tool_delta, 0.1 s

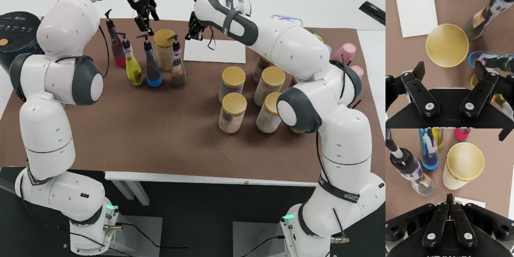R -15 874 839, -45 89 7, -12 -14 98, 1. L -150 857 874, 34 94 -9, -20 -3 -98, 82. Camera 1077, 0 90 44, 100 0 0

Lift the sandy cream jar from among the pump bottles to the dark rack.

R510505511501499499499 L490495513501503505501
